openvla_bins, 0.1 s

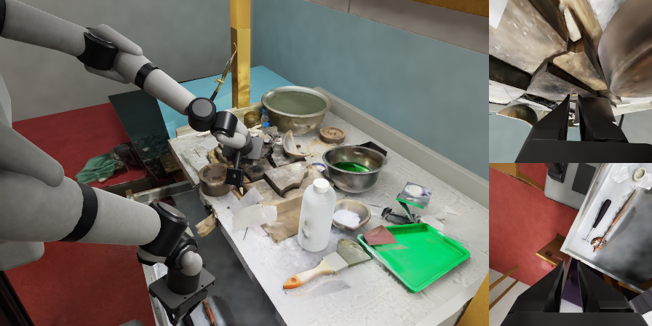R -123 286 682, -17 87 47, 64 -27 72, 22. L 9 -5 1031, 16 43 89, -96 -13 23, 13. Camera 839, 0 -82 -57

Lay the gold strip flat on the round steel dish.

128 128 128 128 128 128 63 128 128 128 128 128 128 42
